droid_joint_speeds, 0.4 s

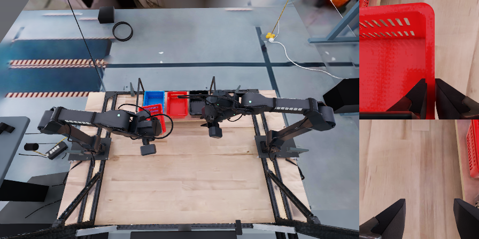R joints -14 79 66 -39 -5 -14, 77 -93 203, 6 61 -79, 100 0 8, 34. L joints -4 85 78 -65 -15 -10, 19 138 202, 26 -31 -92, -96 -17 -21, 5. Camera -258 14 916, 44 0 -90, -1 -100 -1

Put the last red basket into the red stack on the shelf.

[0.05, -0.46, -0.23, -0.33, 0.02, 0.07, 0.58, 0.43, 0.29, 0.29, 0.13, 0.20, 0.56, 1.00]
